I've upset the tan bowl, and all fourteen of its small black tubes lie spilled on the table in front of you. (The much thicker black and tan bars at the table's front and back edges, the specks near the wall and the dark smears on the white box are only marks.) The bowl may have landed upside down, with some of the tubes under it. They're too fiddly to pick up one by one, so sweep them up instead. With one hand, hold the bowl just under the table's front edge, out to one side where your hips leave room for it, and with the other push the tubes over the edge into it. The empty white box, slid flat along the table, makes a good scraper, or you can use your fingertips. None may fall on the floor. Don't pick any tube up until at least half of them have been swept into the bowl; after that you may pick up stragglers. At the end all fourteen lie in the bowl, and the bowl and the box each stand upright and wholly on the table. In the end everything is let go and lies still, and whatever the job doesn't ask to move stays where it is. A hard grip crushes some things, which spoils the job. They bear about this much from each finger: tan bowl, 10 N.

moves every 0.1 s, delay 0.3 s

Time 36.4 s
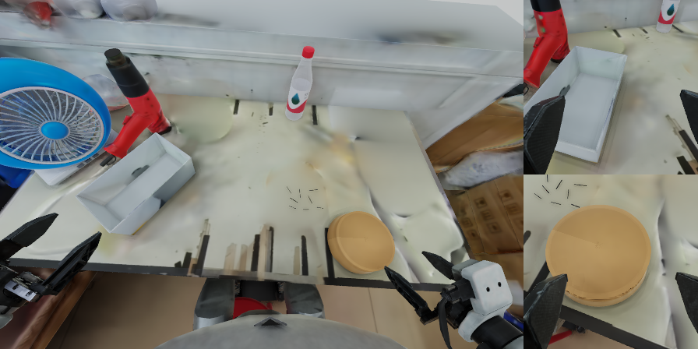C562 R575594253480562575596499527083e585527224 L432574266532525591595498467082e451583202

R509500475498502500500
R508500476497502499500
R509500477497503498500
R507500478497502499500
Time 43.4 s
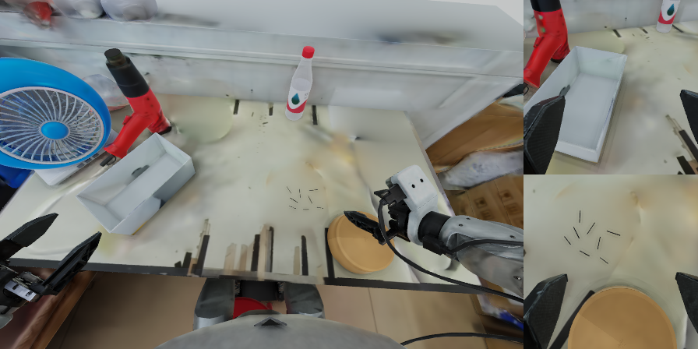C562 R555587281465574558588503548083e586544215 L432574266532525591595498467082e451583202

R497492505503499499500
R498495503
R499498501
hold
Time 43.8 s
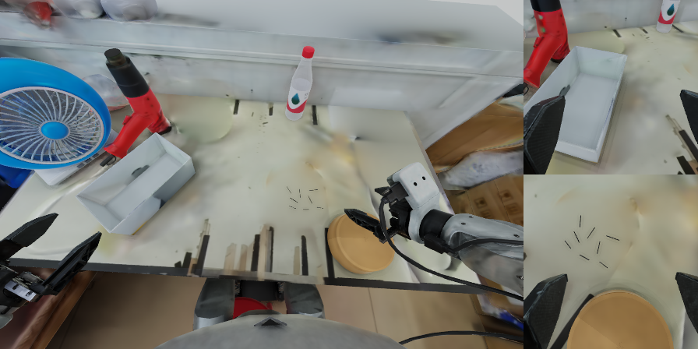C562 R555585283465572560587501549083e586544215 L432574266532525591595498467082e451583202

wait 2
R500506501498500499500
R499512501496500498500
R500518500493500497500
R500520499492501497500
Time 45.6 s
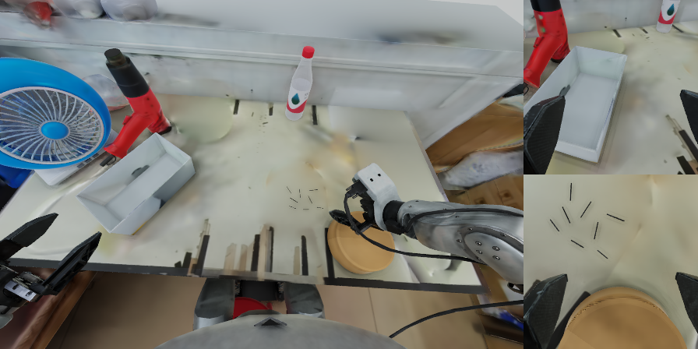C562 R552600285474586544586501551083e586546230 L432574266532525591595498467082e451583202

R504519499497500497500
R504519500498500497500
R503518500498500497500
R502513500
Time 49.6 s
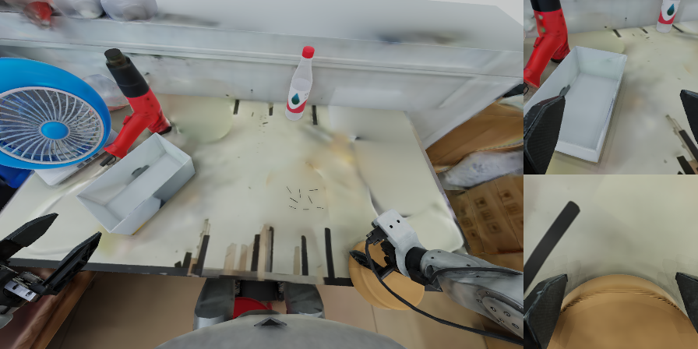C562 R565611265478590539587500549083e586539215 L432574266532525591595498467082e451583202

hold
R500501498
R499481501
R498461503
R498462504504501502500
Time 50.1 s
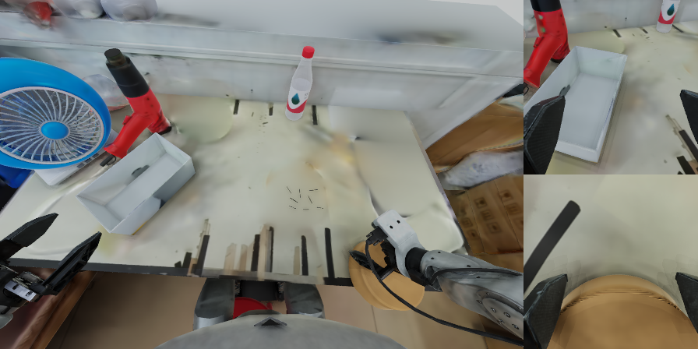C562 R565611265478589539587500549083e586537214 L432574266532525591595498467082e451583202

R500472507510502503500
R505485499511504503500
R507489495510504501500
R506490495509503501500
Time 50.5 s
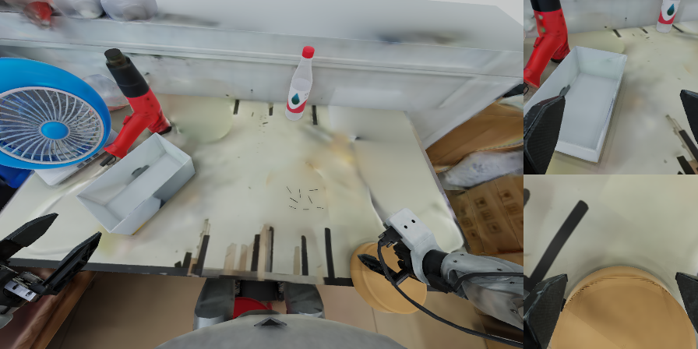C562 R566602262478590538589502546083e584532210 L432574266532525591595498467082e451583202

R505491495509502501500
R506491494509503501500
R506492492509504501500
R506492490509504502500
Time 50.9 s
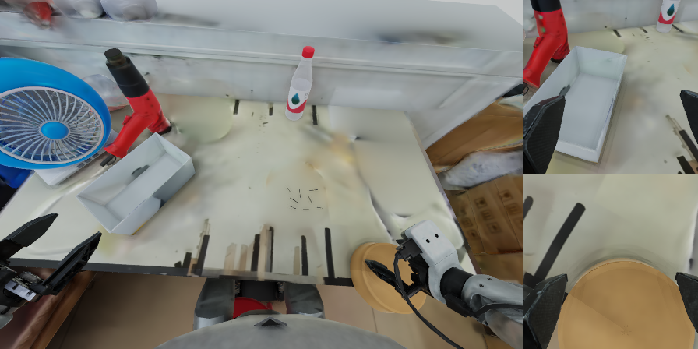C562 R569599258478585548591500541083e580533200 L432574266532525591595498467082e451583202

R505493491508503502500
R507494490507503501500
R508494489507504501500
R508494488507505502500
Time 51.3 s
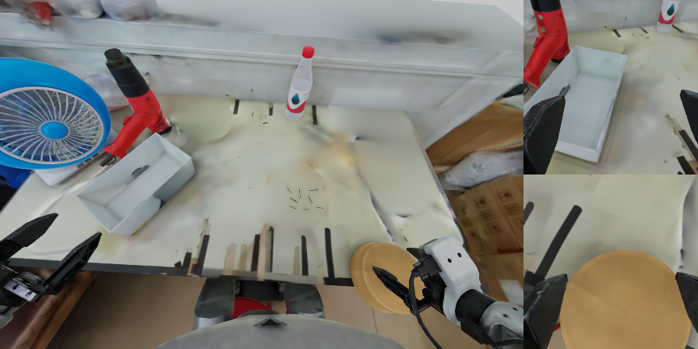C562 R571597254479580557594499535083e575533192 L432574266532525591595498467082e451583202

R508494487507505502500
R507494488507504502500
R508494488507504501500
R508494488506504501500
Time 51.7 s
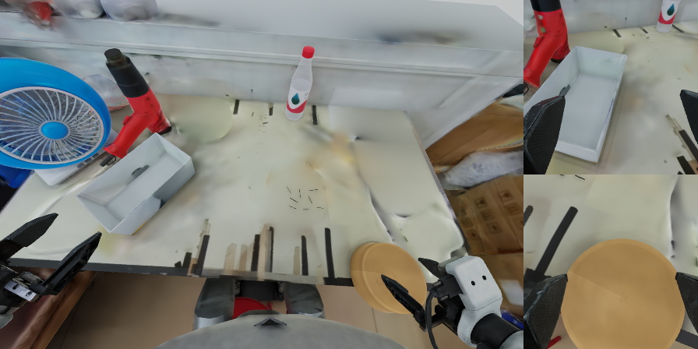C562 R573595250481574564596499529083e569534186 L432574266532525591595498467082e451583202

R508495488506504501500
R507495488505504501500
R506495489505504501500
R506495490504503501500
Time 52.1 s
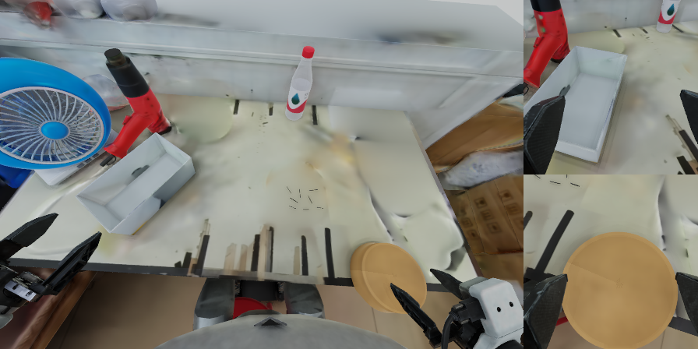C562 R575594246483568571597499524083e564535182 L432574266532525591595498467082e451583202

R505496492503503501500
R505496493503503500500
R505496492503503500500
R506496492503503500500
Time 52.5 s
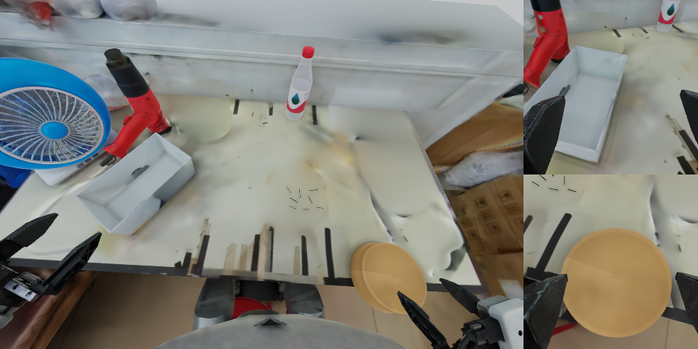C562 R577593243484564575598500521083e560536180 L432574266532525591595498467082e451583202

R505497493503503501500
R505497494503503501500
R505496495503503501500
R505495495503503501500
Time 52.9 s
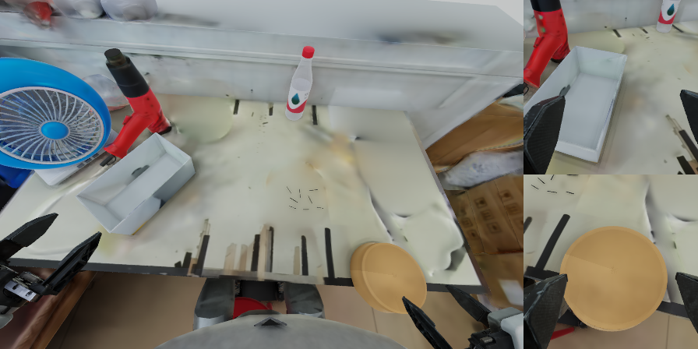C562 R578592241485562577598500519083e559536179 L432574266532525591595498467082e451583202

R505495495503503500500
R505495495503503500500
R505496495503503500500
R506496495503503501500
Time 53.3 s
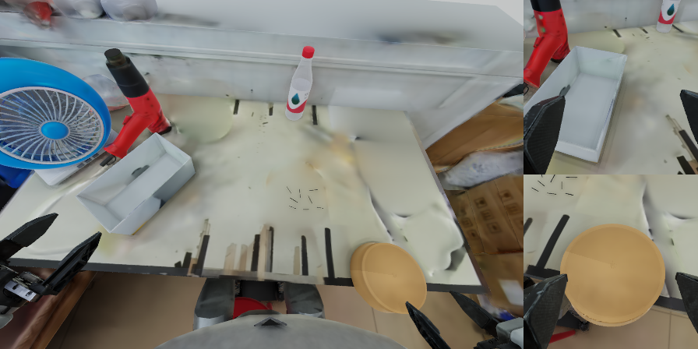C562 R578592239486560579599501517083e557537179 L432574266532525591595498467082e451583202

R506495495503503501500
R506495495503503501500
R506495496504504500500
R505496497503503500500
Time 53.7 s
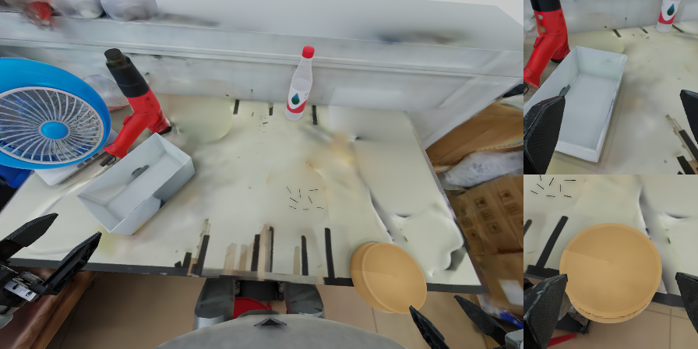C562 R579591238487558580599502515083e556538178 L432574266532525591595498467082e451583202

R504496499
R503497499
R503497499
R503497499
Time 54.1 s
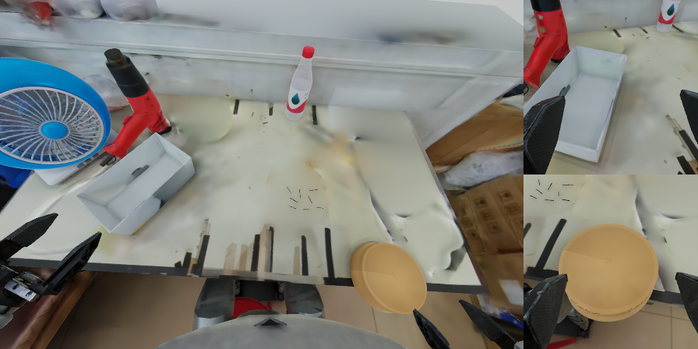C562 R580591237488556582599502513083e555539178 L432574266532525591595498467082e451583202

R503497499
R502498499
hold
hold
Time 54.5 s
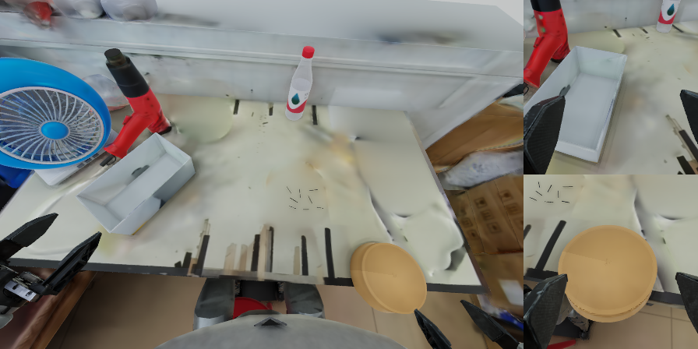C562 R580590237488555583599502513083e555538178 L432574266532525591595498467082e451583202

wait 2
R501502499500502502500e499501500
R502508495499506507500e499504500
R502516489499513516500e497509500
R500524484500519526500e496515500
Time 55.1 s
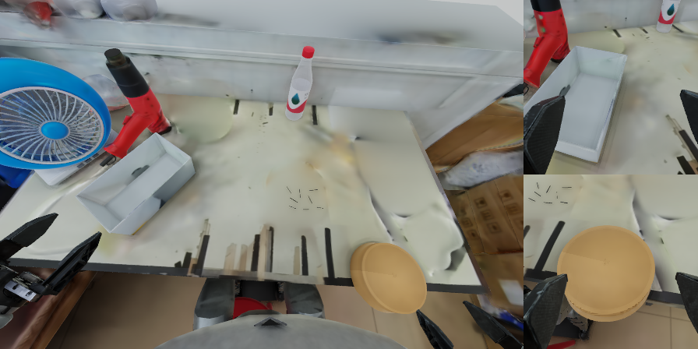C562 R581590236489555583599502512083e555539178 L432574266532525591595498468082e451583202

R496530482502524535500e495520501
R491533482504526542500e495523502
R485532483507528547500e494524503
R480529486511528549500e493524504
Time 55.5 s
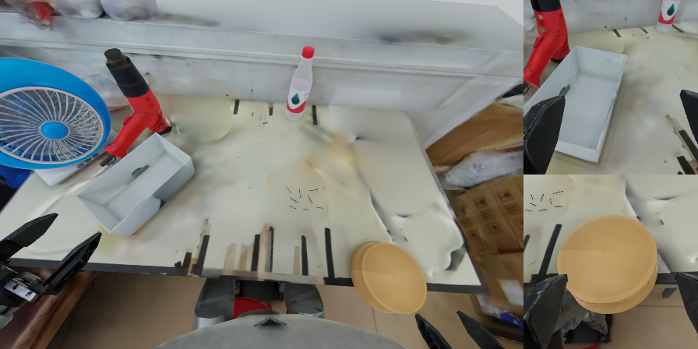C562 R581596232492552585596527492083e554543178 L432574266532525591595498468082e451583202

R478525490514528549500e493524505
R479520494516528547500e493524506
R481515496517526544500e493522507
R484511497517524538500e493520507
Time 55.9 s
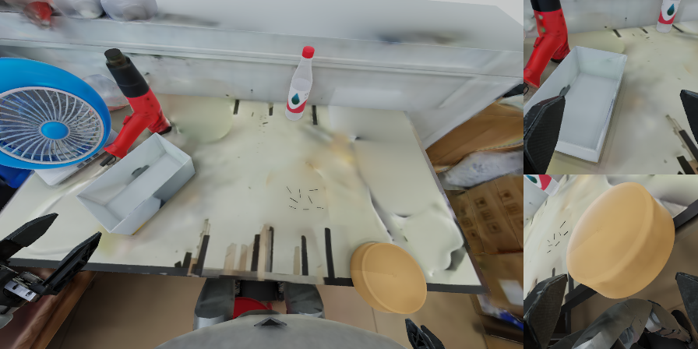C562 R577606228497537593559576472083e552551179 L432574266532525591595498468082e451583202

R488508498516520532500e494516507
R491505498513516524500e495512505
R493504499508510516500e497508503
R494503500504504509500e498503501
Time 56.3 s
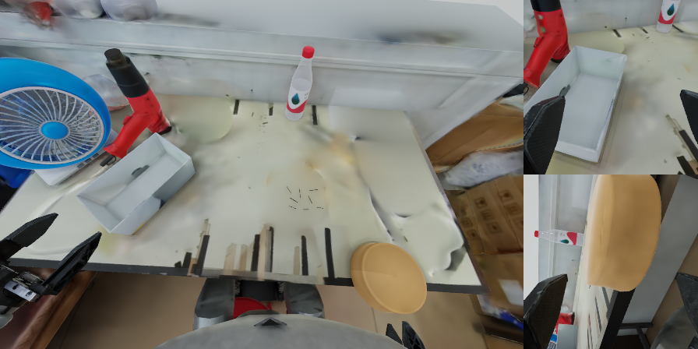C562 R572610226513518597511597480083e549558181 L432574266532525591595498468082e451583202

R494502501502501505500
R494502502501499503500
R495502502
R495502501
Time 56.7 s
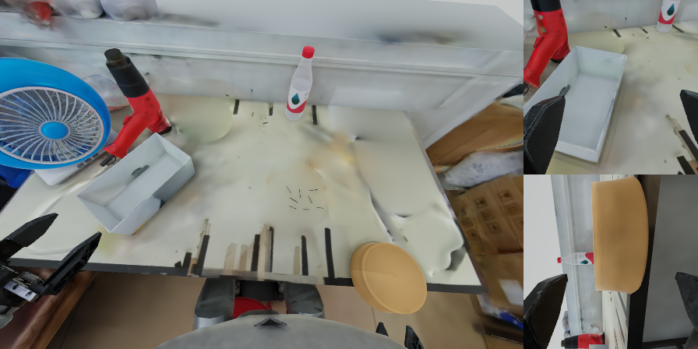C562 R572611226520514597498599487083e549561183 L432574266532525591595498468082e451583202

R495502502
R496501501
R497501501
R498501501
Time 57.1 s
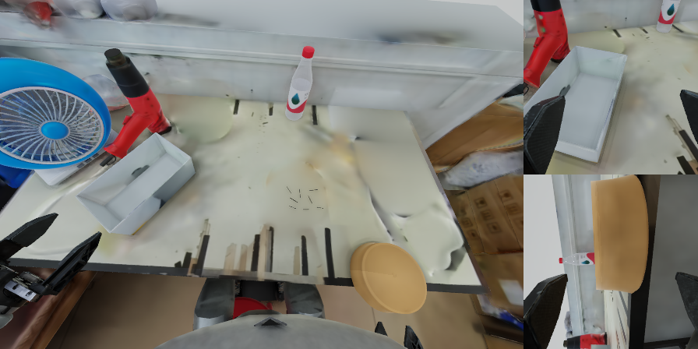C562 R571611226520513597497599487083e549561183 L432574266532525591595498468082e451583202

hold
hold
hold
hold
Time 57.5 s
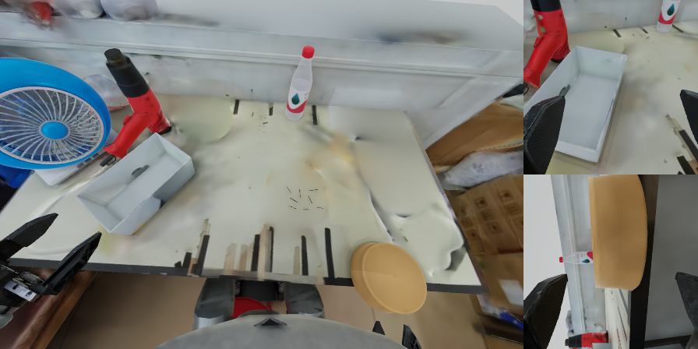C562 R571611226520513597496599487083e549561183 L432574266532525591595498468082e451583202

R501499504
R502499509501500500500
R502499512502500499500
R503498511503501499500e493507503
R504498510503501499500e492507503
R503498509
R503498508502499499500
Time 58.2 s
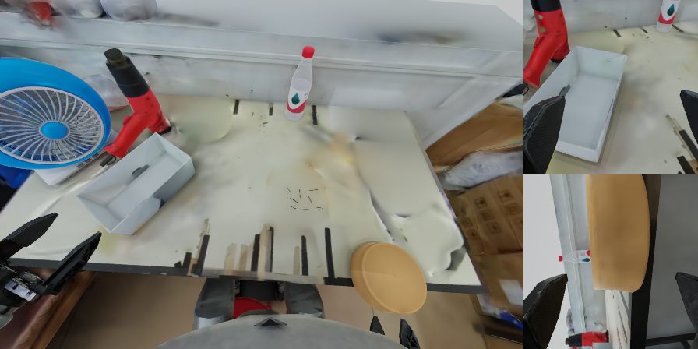C562 R571611229520512597496599489083e548562183 L432574266532525591595498468082e451583202

R502498508
R502499507
R502499506501501499500
R502498507e494505503
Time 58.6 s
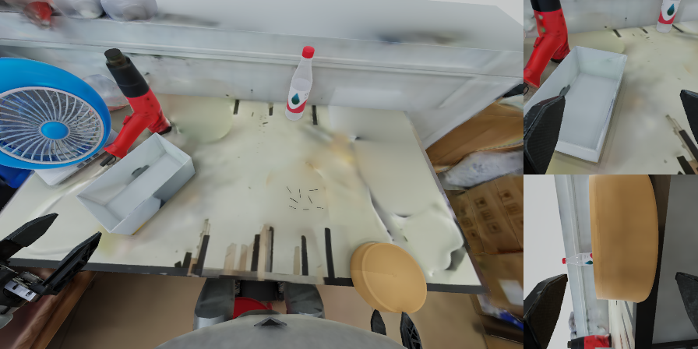C562 R572611232519510598496600491083e547564184 L432574266532525591595498468082e451583202

R503497507502500499500
R502498507502500499500
R502498507
R502498506502500499500
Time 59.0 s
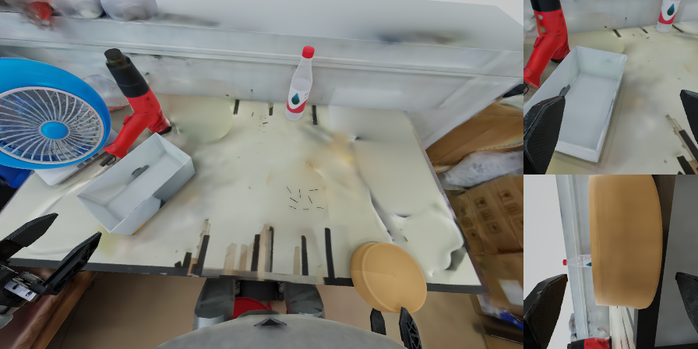C562 R572611234520509598496600492083e546565185 L432574266532525591595498468082e451583202

R502498507
R502498507
R503498506502500499500
R503497506
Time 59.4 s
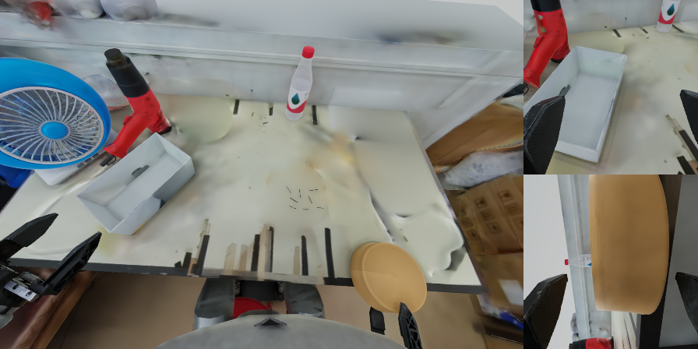C562 R572611236520507598496600494083e546566185 L432574266532525591595498468082e451583202

R502498504502500499461
R502498501501501499461e496503501
R502498501501501499476
R501498501500500499495
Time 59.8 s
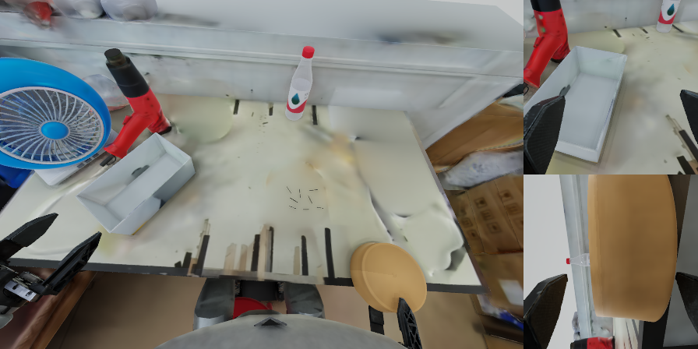C562 R573611237519506598496600494068e546567186 L432574266532525591595498468082e451583202

R501498502
R501499502
hold
hold
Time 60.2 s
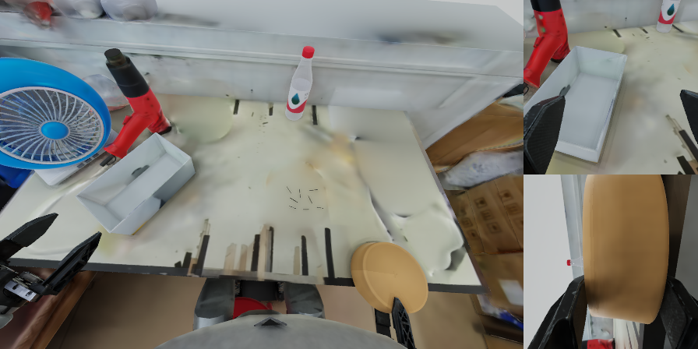C562 R573611237520506598497600495047e545567186 L432574266532525591595498468082e451583202

hold
hold
hold
R501484500498500497500
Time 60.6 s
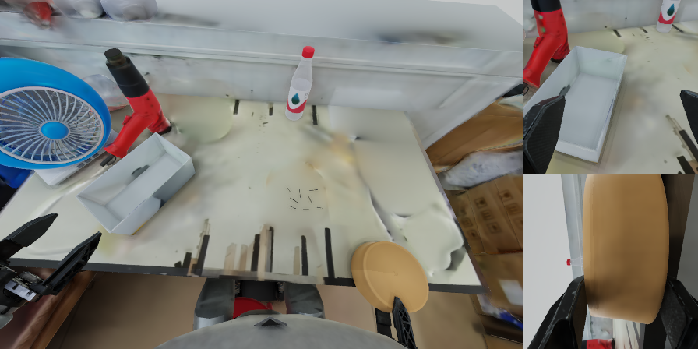C562 R573611237520506598497600495047e545566185 L432574266532525591595498468082e451583202

R503468501496500495500
R506467503493499490500
R510475508491498486500
R512483507489498484500
R513485505487498483500
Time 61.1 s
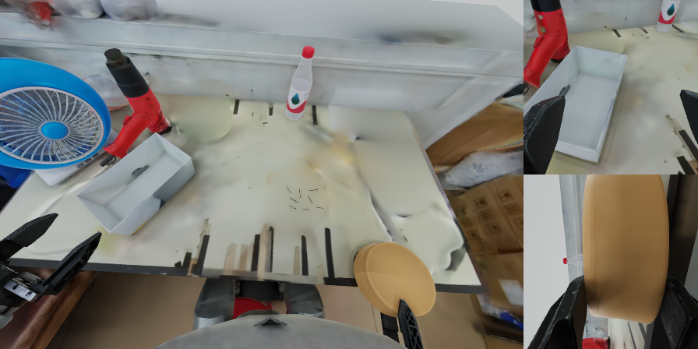C562 R574604237519511598503599488047e543562182 L432574266532525591595498468082e451583202

R512486504486498482500
R512486504486497482500
R513486503487497482500
R513486503487497482500
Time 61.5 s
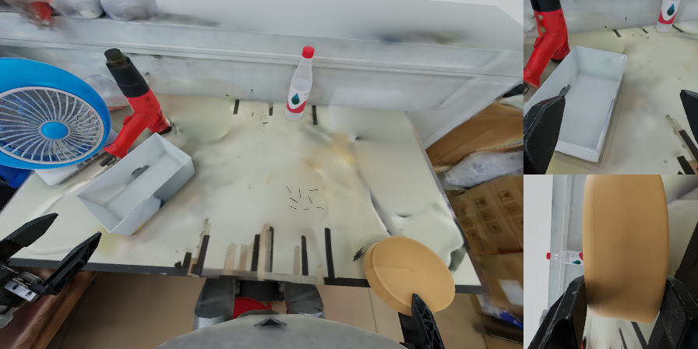C562 R577599239519522596522594474047e541556179 L432574266532525591595498468082e451583202

R513485503486498481500
R513485504486498481500
R513484504486498482500
R513485503486497482500
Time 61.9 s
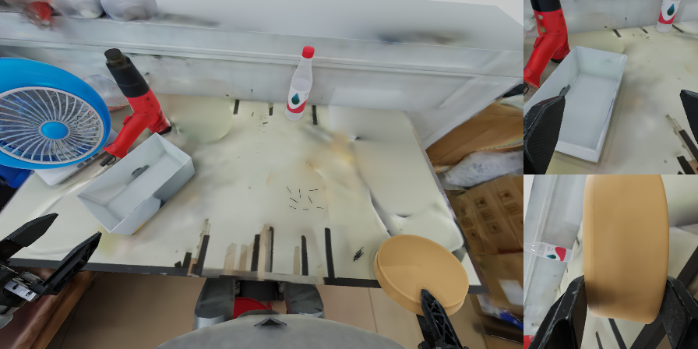C562 R581595240521534592541582460047e541551178 L432574266532525591595498468082e451583202

R513485503487497481500
R512486503488496481500
R511489502489494480500
R510492500491492480500
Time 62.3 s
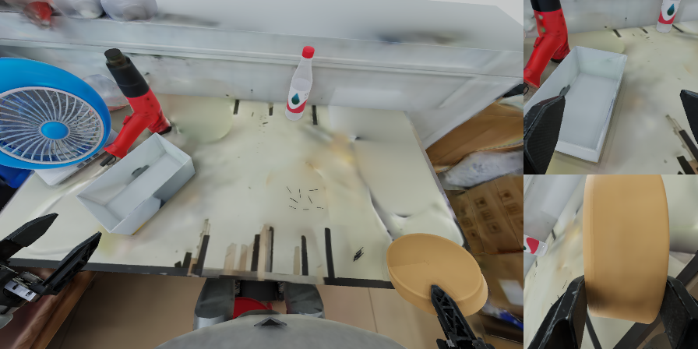C562 R584591241526545586558564449047e541548177 L432574266532525591595498468082e451583202

R510495499492491480500
R509496499493490480500
R509497500493490479500
R510498499493490479500
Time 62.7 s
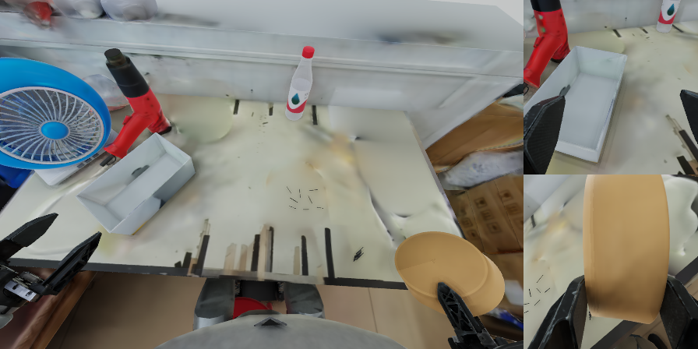C562 R587589242529549582574543448047e543546176 L432574266532525591595498468082e451583202

R510498499493490480500
R509498499493490480500
R509497499493490480500
R509497499493490480500
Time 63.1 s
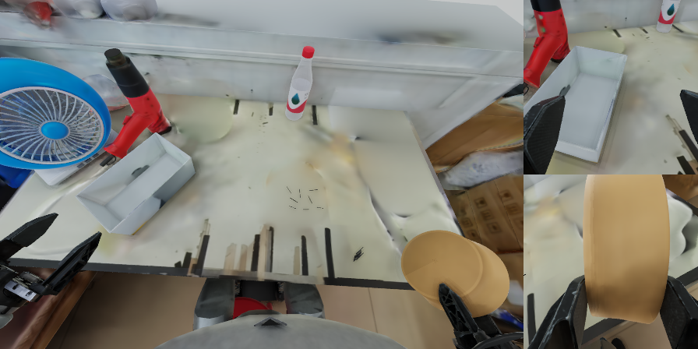C562 R589589242530549582587521456047e543547177 L432574266532525591595498468082e451583202

R509497499493489480500
R509497499493489480500
R509497499493489480500
R509497499493490480500
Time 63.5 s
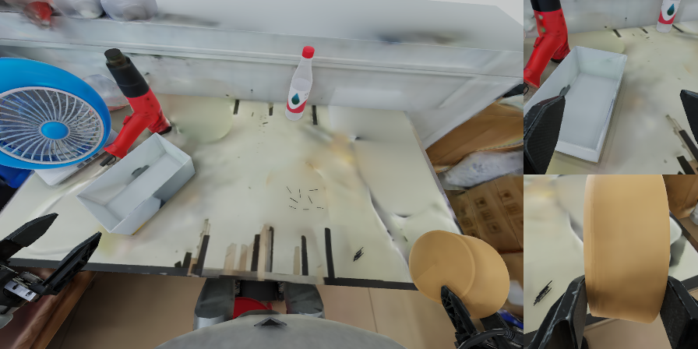C562 R591589242530549582594497467047e544548177 L432574266532525591595498468082e451583202

R509497499494490480500
R508497500494489480500
R508497500493489479500
R508498499493490479500
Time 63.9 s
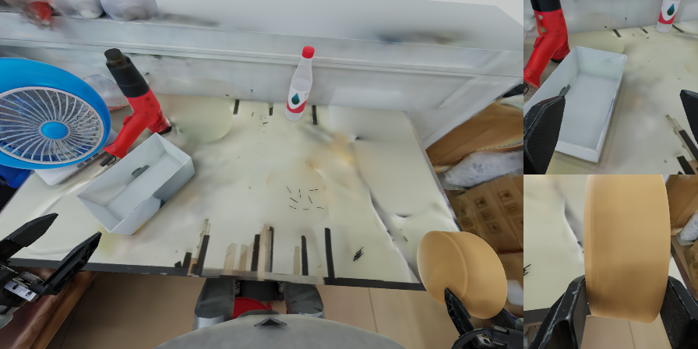C562 R593589241531549582595474480047e546549177 L432574266532525591595498468082e451583202

R507501498496491479500
R505504498498492478500
R503508497501494477500
R501510496502494477500
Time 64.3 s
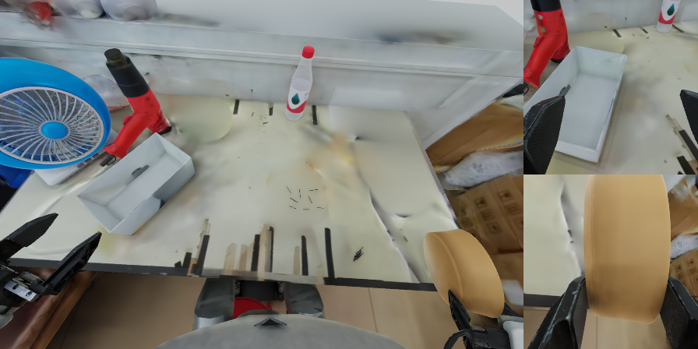C562 R595590242531548582588452494047e546552178 L432574266532525591595498468082e451583202

R500511496502494478500
R500511495502494478500
R500511495502494478500
R499512495502495478500
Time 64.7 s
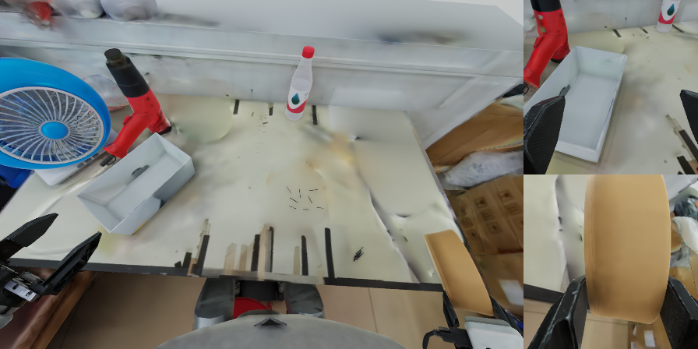C562 R595594241537537585572431499047e545559181 L432574266532525591595498468082e451583202

R499512494502495478500
R498512494502495478500
R498513494501494478500
R498513494501494479500
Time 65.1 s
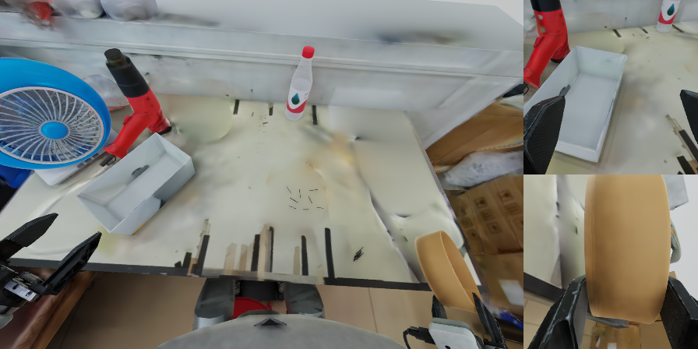C562 R595599241540523589551414500047e545566185 L432574266532525591595498468082e451583202

R499514494501495480500
R499514494501496482500
R500514495499498485500
R499514497498498489500
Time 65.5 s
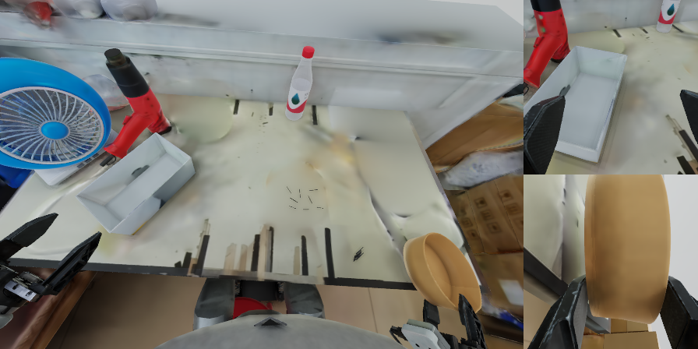C562 R594603240538510592527404500047e548570189 L432574266532525591595498468082e451583202

R500513498498499491500
R501512499498500492500
R500512499498500493500
R500511499498500493500
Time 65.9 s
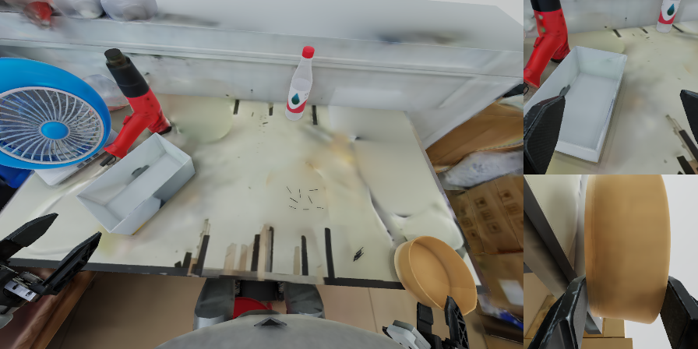C562 R594608239536505593511401501047e551572192 L432574266532525591595498468082e451583202

R500507499498500495500
R501503499
R501501500500500499520
R500500500500500500520
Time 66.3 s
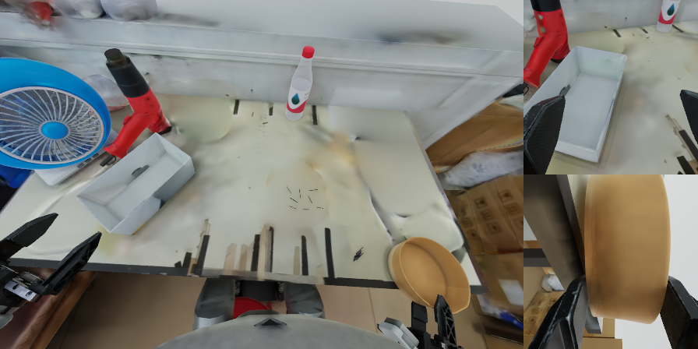C562 R594612239537504593503400504046e552574194 L432574266532525591595498468082e451583202

R500499500500500500511
hold
hold
hold
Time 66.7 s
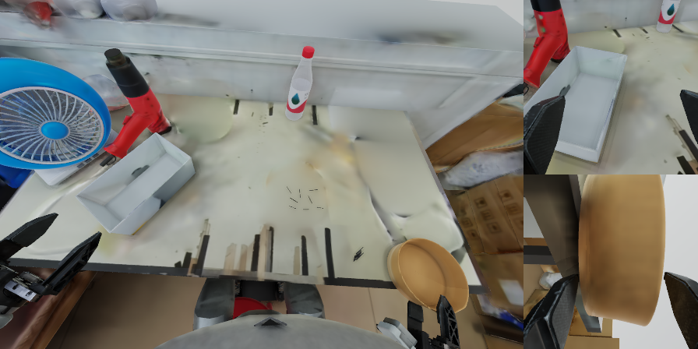C562 R594612239537505593502400504066e552574194 L432574266532525591595498468082e451583202

R499499494500500501500
R497500489498500501500
R495500485497500502500
R494500484497500502500
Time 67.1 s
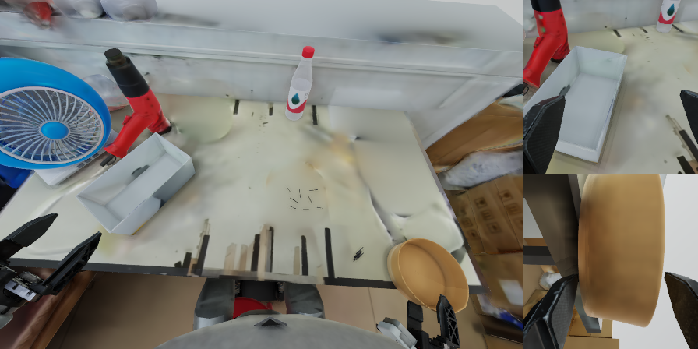C562 R594612238537505593502400505066e552573194 L432574266532525591595498468082e451583202

R493500486498500502500
R493500486498500501500
R493500485497500501500e500489490
R493501487497499501500e501489491
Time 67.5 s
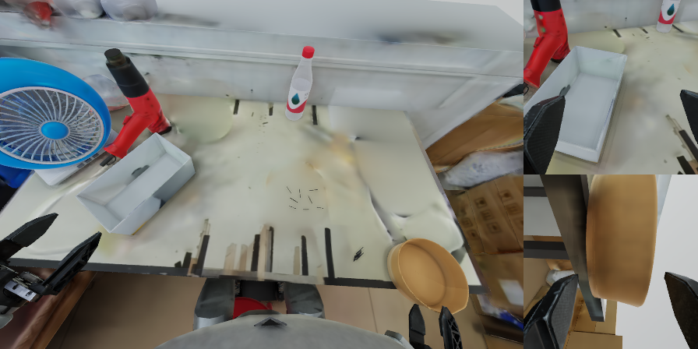C562 R592612232537509593504400508066e551571191 L432574266532525591595498468082e451583202

R497487493493500503500
R499474498489500505500
R500461502488500505500
R501458507489499505500
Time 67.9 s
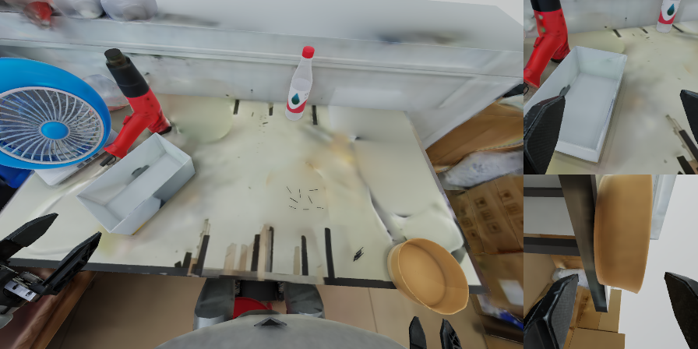C562 R590612227536516592507401515066e549566186 L432574266532525591595498468082e451583202

R501457506489499505500
R501457505488499505500
R501471505493500503500
R502484505
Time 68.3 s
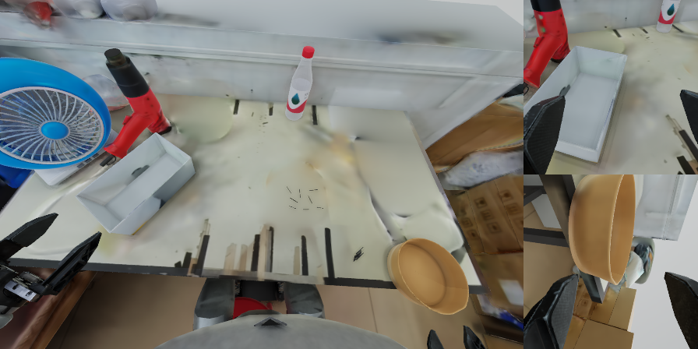C562 R590599226535535587514407533066e543556180 L432574266532525591595498468082e451583202

R503495502
R503497499
R503497499
R503497499
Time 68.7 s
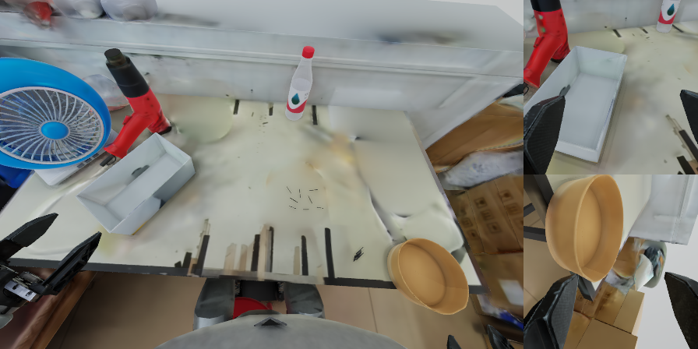C562 R590593228533542585517409538066e542550177 L432574266532525591595498468082e451583202

R503497499
R501498499
hold
hold
